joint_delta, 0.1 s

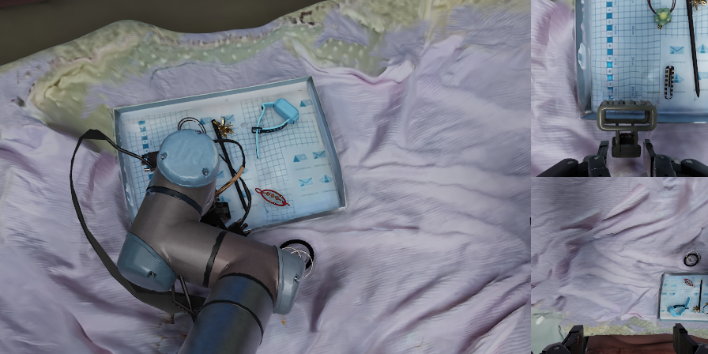R joints 45 -127 111 -94 -69 -40, 375 -333 456, 48 2 -88, 0 100 2, 88. L joints 59 -73 106 -120 -84 149, 543 138 139, 0 12 -99, 1 -99 -12, 38. Camera 126 94 1396, 36 -8 -93, -21 -98 0

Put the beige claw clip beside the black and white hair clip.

L509510500485499509462
